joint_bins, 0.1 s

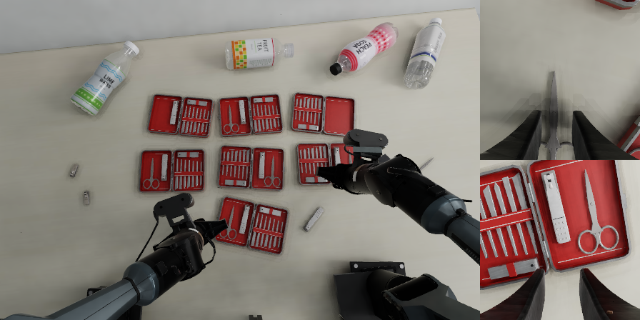R joints 15 87 -36 -8 35 39, 247 -255 61, 18 -5 -98, -30 -95 -1, 28. L joints -54 100 -37 22 32 -93, 163 114 19, 20 6 -98, 25 -97 -1, 23. Camera 156 -4 702, 24 -1 -97, -9 -100 -1

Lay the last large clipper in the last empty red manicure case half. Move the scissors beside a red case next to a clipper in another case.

143 125 131 125 131 155 74 128 129 128 128 127 127 59
